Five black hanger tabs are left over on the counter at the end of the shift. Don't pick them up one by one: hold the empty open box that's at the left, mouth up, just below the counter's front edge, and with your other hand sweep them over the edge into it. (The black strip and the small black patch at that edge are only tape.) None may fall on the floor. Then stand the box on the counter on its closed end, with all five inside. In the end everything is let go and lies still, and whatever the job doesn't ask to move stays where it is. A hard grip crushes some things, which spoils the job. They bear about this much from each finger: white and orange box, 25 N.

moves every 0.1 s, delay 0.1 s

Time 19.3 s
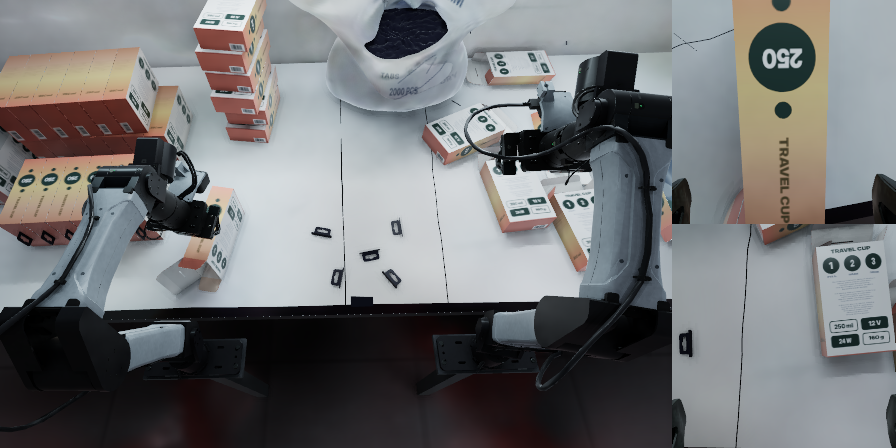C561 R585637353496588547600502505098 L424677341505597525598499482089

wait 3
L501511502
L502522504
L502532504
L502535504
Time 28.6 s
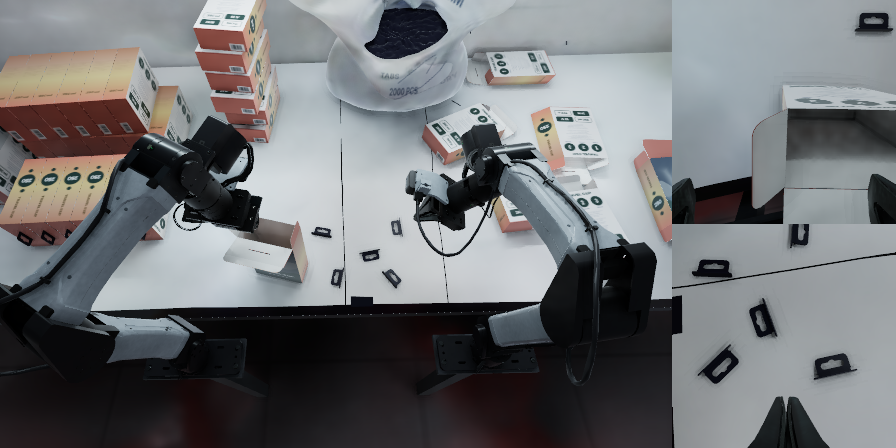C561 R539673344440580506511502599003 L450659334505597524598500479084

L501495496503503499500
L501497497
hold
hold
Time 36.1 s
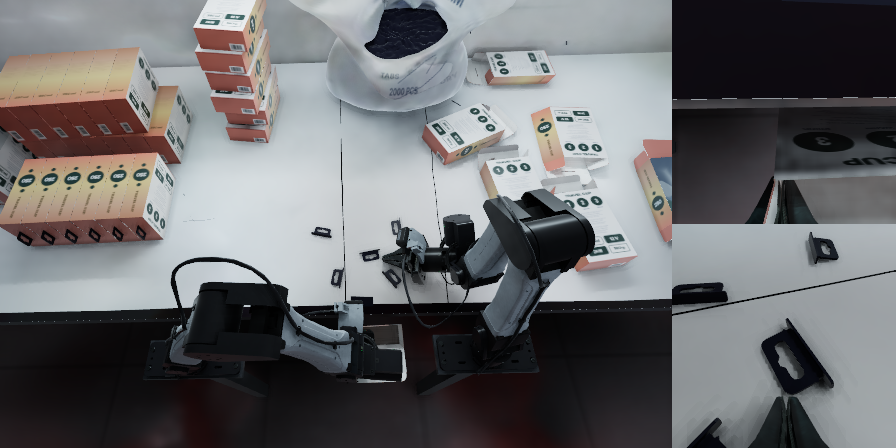C561 R526709337411540520522501597003 L507730294507588548600491501002

R494501487500494499500 L497503516
R488501474500488499500 L498502516
R481500458501480500500 L496502513
R478499447502475500500 L496502509
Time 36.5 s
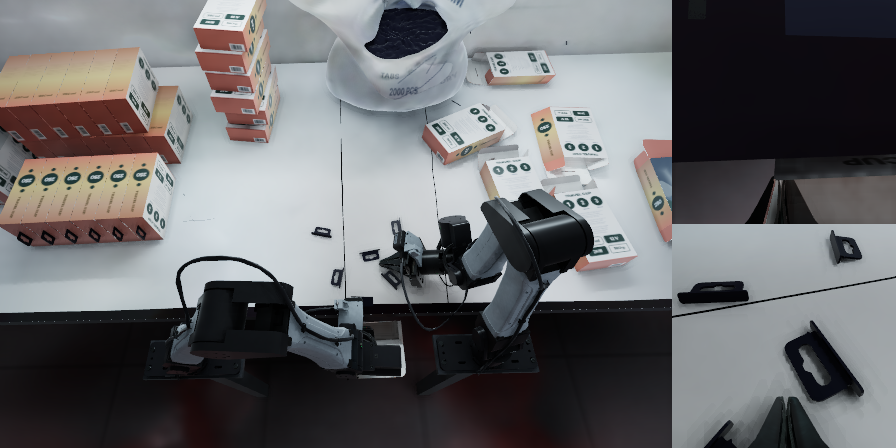C561 R523710333410541513515502599003 L507732297507587549600491501002

R478499441502473501500 L496502507
R480498440502473501500 L497501507
R484499444502477501500 L497501507
R487499449502481501500 L497501507
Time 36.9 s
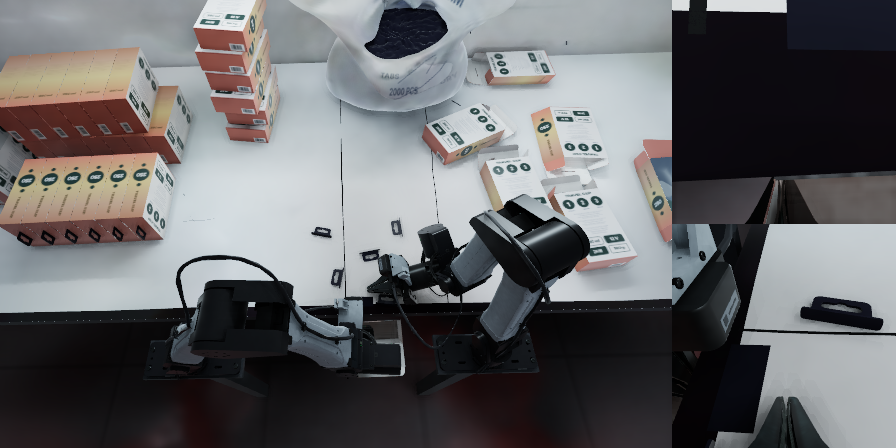C561 R515710315410541486486502599003 L507732298507587549600491501002

R490499454501488501500 L497501506
R491499459500493500500 L498501503
R497502473496503497500 L499501502
R501503486493510497500
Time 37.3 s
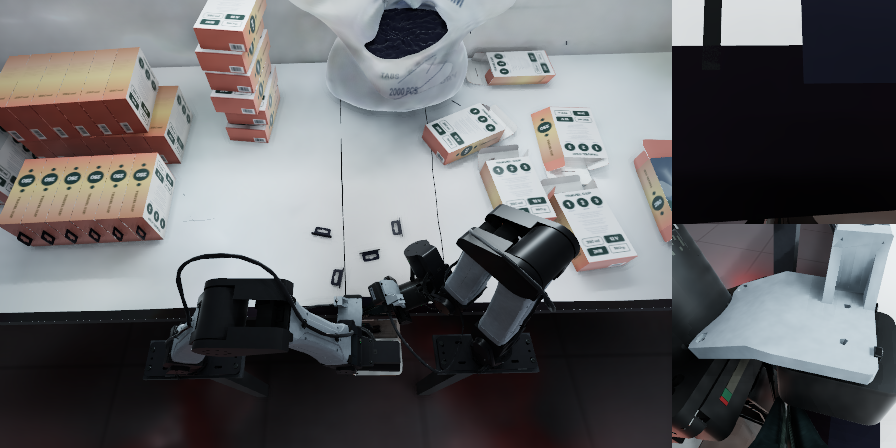C561 R510709301412540475471494595003 L506732299506587550600493501002

R509491495493506498500
R517481497492499497500
R511472513499495502500
R501470526506491509500
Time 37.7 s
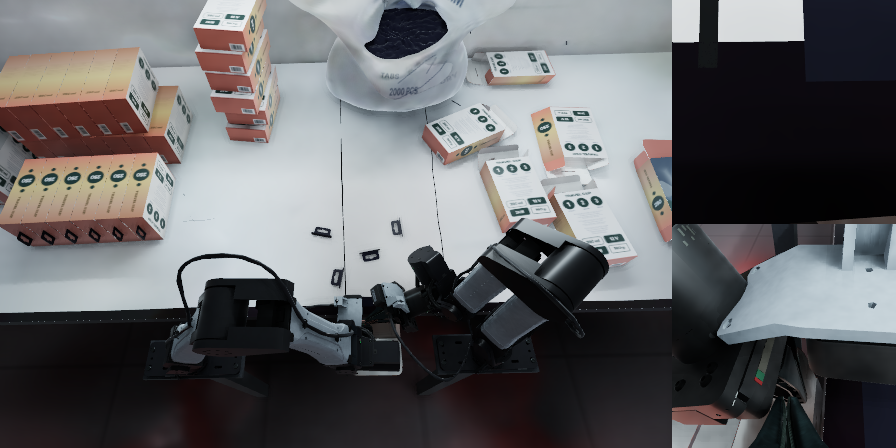C561 R514709299414546476478509597003 L506732299506587549600493500002

R492477547508490510500
R488483559508490509500
R486486568509489509500
R486486571510489509500
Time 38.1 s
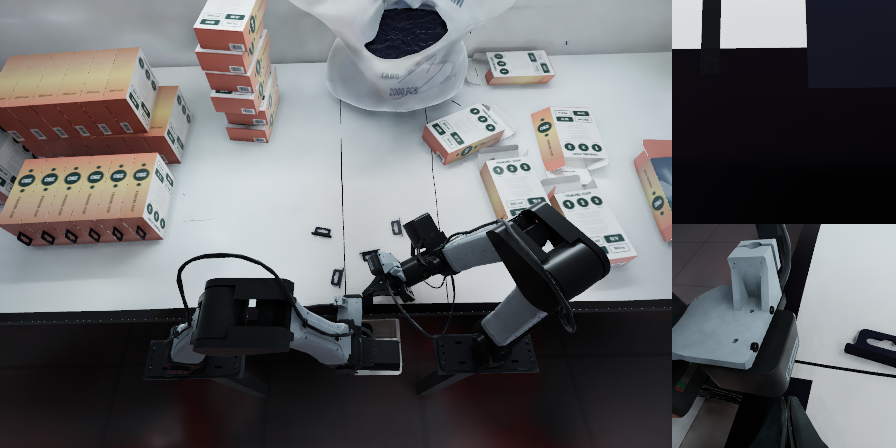C561 R512704315416544470472512595003 L506732299506587549600493500002

R487487570511490509500
R487488568511491509500
R491500550510494508500
R495512535508495507500
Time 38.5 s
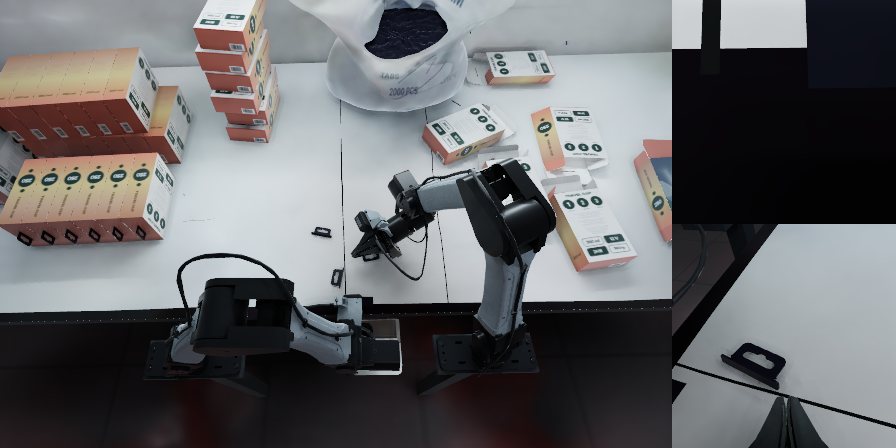C561 R506702338417542464463507593003 L506732299506587549600493500002

R500520514503497504500
R502523506502499504500
R503513501501500503500
R503505500
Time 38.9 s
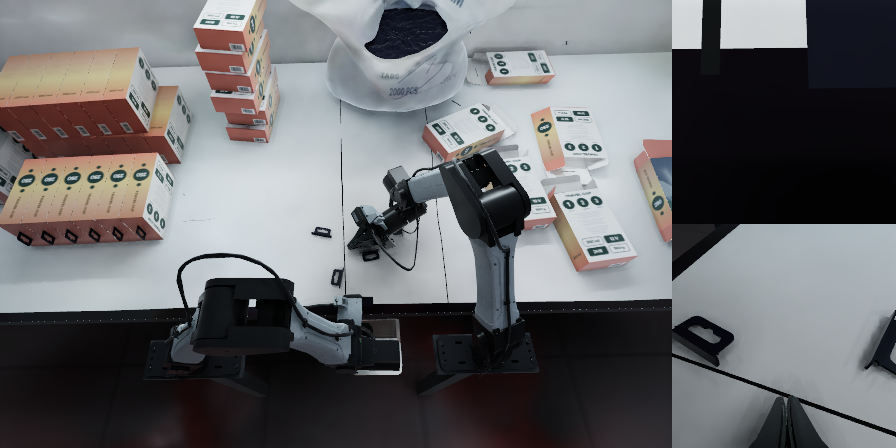C561 R505708344417542463460501591003 L506732299506587549600493500002

R504500498
R504500498
R504500498
R504500498498501502500
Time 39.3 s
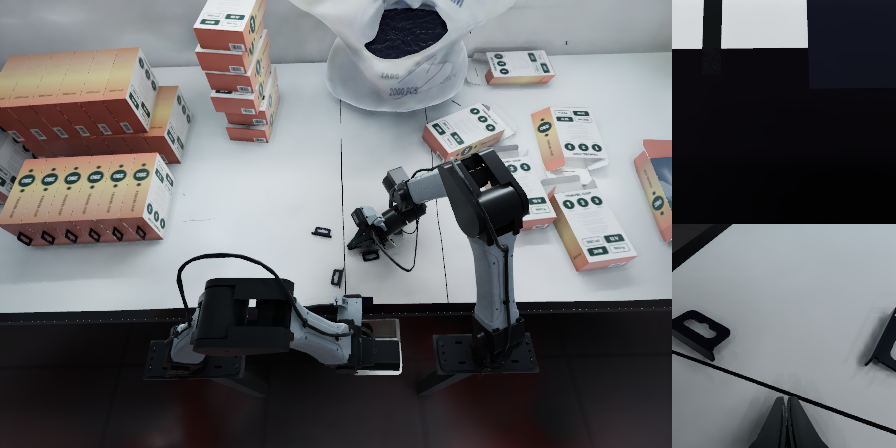C561 R505709344417542463459500591003 L506732299506587549600493501002

R503500498
R502501497
R502502497
R501501498
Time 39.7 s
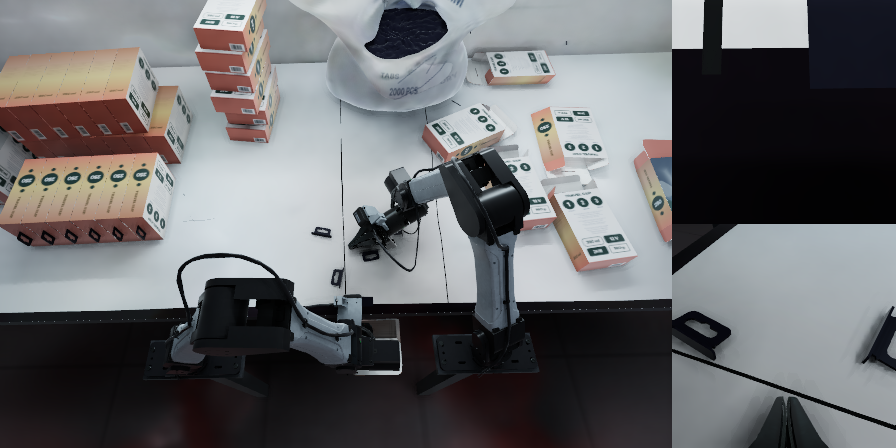C561 R505709344416540463460500592003 L506732299506587549600493501002

hold
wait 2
R501501487 L499499500
R503501475 L496499500
R504499460 L496499500
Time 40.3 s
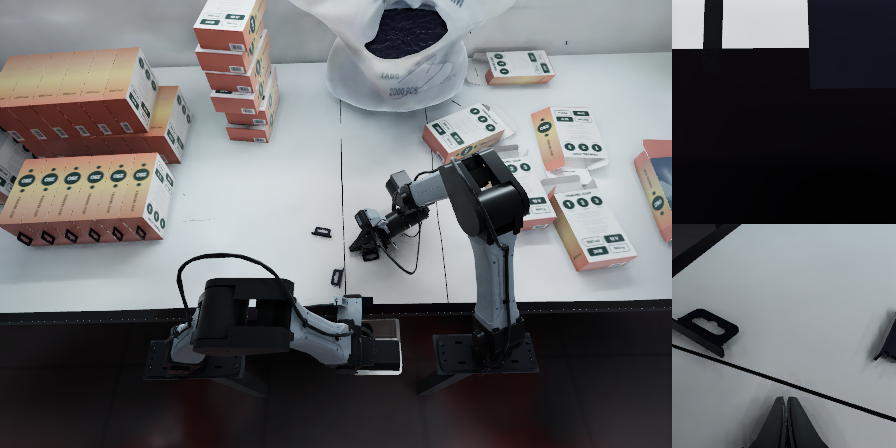C561 R506710342415538463460500592003 L506732299506587549600493501002

R505499451500500496500 L496499500
R504499445499500495500 L496499500
R504499445499500494500 L496499500
R504499448498501494500 L496499500
